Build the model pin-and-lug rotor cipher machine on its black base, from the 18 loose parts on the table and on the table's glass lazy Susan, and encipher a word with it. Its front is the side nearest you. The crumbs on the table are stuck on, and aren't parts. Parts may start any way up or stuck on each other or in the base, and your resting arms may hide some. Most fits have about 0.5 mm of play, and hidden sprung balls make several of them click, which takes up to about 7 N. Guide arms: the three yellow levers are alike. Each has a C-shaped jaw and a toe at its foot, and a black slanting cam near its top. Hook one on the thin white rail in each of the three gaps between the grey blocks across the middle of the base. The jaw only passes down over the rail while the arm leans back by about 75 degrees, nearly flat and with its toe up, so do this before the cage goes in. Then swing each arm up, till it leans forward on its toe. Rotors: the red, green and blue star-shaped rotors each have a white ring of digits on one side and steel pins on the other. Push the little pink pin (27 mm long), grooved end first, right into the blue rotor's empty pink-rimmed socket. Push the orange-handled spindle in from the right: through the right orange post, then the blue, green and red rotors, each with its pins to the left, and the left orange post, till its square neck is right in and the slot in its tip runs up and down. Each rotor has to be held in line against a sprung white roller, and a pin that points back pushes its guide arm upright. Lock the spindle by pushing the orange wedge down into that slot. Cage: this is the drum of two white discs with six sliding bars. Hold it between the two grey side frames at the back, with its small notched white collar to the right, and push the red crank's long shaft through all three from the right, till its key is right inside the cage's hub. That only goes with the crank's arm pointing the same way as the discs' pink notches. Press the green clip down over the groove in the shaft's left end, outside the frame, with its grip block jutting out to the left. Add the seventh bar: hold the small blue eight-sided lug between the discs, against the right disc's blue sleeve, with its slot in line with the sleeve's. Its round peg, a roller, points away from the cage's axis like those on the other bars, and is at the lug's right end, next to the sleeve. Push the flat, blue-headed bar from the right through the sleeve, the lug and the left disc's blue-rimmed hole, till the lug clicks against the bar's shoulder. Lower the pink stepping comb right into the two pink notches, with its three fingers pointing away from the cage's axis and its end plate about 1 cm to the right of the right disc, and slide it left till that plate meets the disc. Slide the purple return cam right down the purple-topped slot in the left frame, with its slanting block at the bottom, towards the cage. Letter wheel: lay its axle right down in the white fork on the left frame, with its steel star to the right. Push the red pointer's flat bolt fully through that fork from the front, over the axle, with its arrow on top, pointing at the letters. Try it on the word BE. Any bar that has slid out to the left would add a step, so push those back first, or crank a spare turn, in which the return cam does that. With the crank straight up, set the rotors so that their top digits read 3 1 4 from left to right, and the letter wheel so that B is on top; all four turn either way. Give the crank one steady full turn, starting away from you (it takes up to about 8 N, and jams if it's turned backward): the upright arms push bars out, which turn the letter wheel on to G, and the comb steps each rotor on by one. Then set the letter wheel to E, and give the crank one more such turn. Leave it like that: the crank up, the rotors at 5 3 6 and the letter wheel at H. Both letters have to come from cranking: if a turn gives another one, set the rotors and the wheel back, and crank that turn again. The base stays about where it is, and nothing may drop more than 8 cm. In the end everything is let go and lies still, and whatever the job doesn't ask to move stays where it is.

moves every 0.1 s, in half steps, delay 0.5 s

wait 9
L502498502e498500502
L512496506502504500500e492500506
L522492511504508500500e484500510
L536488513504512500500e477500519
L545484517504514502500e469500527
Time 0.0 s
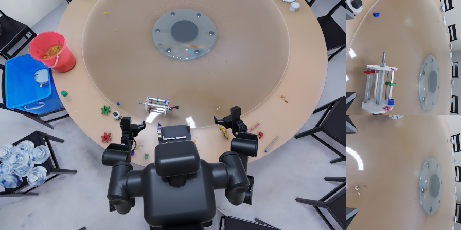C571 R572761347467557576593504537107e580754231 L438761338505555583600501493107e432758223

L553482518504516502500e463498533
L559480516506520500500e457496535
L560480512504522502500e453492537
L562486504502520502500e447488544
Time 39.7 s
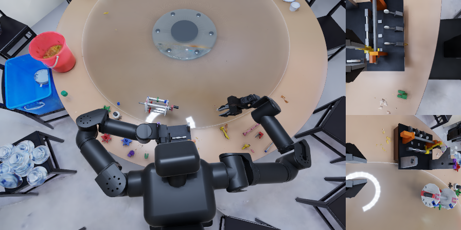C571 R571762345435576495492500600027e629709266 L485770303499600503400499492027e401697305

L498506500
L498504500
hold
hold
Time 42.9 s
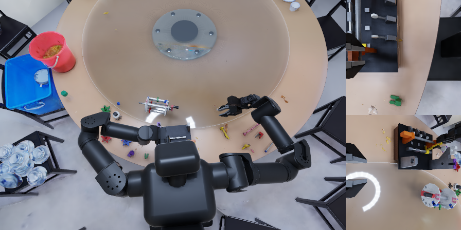C571 R571762345435576495492500600027e629709266 L483784301500600499400500491017e401703303

hold
L500492500
L500484500
L500476502
L500476502
L502476502
L502476502
L504476502
L504476502
L502484502
L502494504
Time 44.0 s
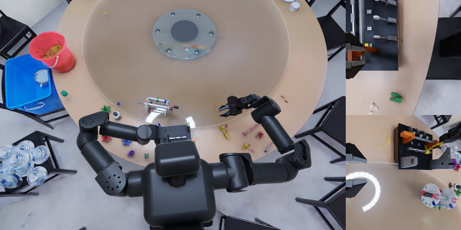C571 R571762345435576495492500600027e629709266 L483780301500600498400500491017e400701303

L502498502
L502498502
L502498502
L502498502
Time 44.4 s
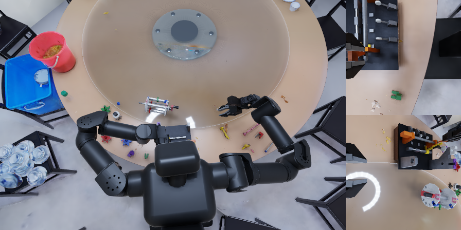C571 R571762345435576495492500600027e629709266 L483776301500600498400500491017e399699303

L502498502
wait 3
L498454502498494496490
L494410504498486492490
L488416516502476484490
L486440516499468480490
L482458515497466478490
L482466515497468478490
L480474513495466480490
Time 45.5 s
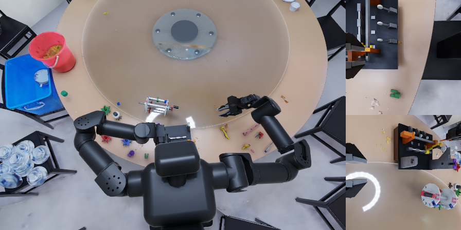C571 R571762345435576495492500600027e629709266 L483770301502600496401501488017e397697301

L480478511495466480490
L480482511495466480490
L480486513495466480490
L480490511495466478490
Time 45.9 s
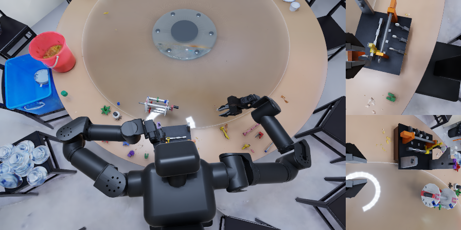C571 R571762345435576495492500600027e629709266 L480758304517598498407515467017e386694291

L480494511495466480490
L478498511495466480490
L480500511495468480490
L478504511495466480490
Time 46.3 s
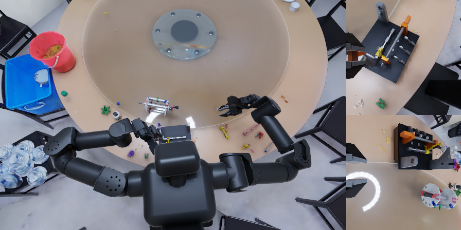C571 R571762345435576495492500600027e629709266 L477753307532595501422527444017e378693277

L480506511495466480490
L478512509493466480490
L478516507493468480490
L478518507493468480490
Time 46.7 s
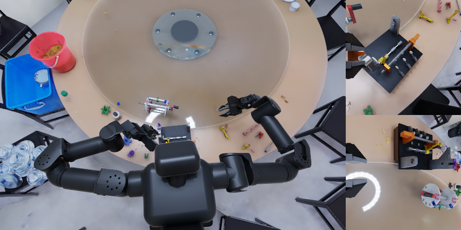C571 R571762345435576495492500600027e629709266 L473752310546588508443537426017e373693263

L478520509493466480490
L478526509493466478490
L478528507493466478490
L478532507491466480490
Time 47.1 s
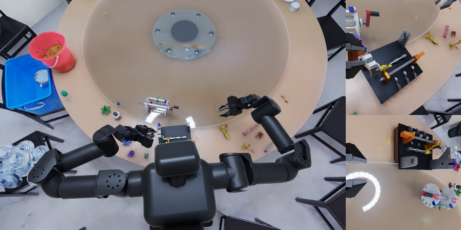C571 R571762345435576495492500600027e629709266 L469752313556581519469542415017e371692251

L480534507491468480490
L478538507493468480490
L476540507493466478490
L478544505491466478490
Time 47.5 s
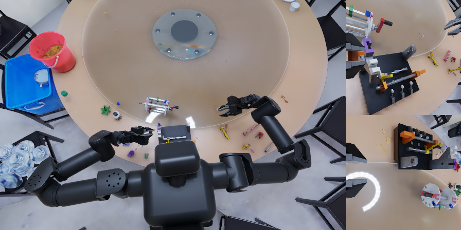C571 R571762345435576495492500600027e629709266 L465755316562571532498542409017e371691242

L478550505491468480490
L480552505491468480490
L478554505491468478490
L480558505493468478490
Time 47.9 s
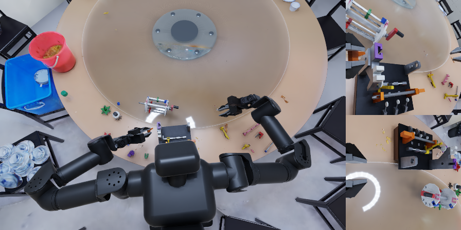C571 R571762345435576495492500600027e629709266 L461761319564562545526538411017e371691238

L478566505491468480490
L480570503491468480490
L480572503491468480490
L482578499491470480490
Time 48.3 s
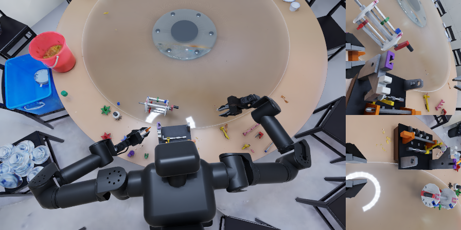C571 R571762345435576495492500600027e629709266 L457769322560554559553529420017e371693239

L482576501493474482490
L488562496494482488490
L492552494496488494490e512538514
L494544494496492494490e512534508
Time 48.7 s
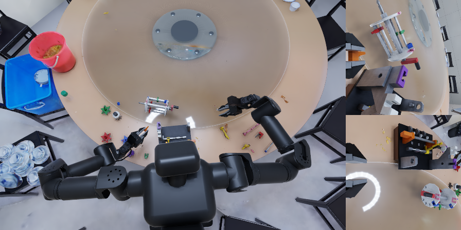C571 R571762345435576495492500600027e629709266 L453780325552547572575516435017e372699247

L494538496498492496490
L494532500498494498490
L498526498498496496490
L496520500
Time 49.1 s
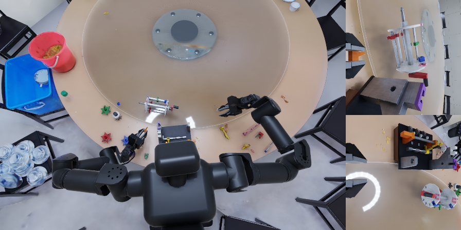C571 R571762345435576495492500600027e629709266 L450792326544544578586505449017e375708256

L496518498500496498490
L496514500
L498516498498498498490
L496514500
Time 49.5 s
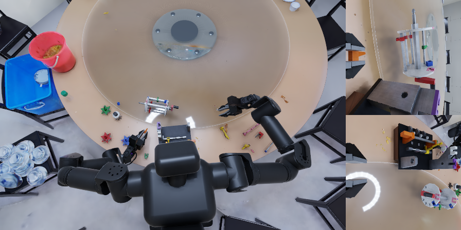C571 R571762345435576495492500600027e629709266 L449799326542543580588502453017e377713259

L498514498498496498490
L498508498
L500504498
hold
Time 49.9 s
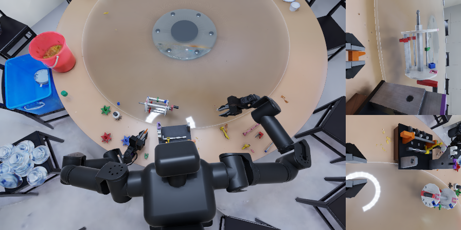C571 R571762345435576495492500600027e629709266 L448802327541543581589500455017e378716260

hold
hold
hold
hold
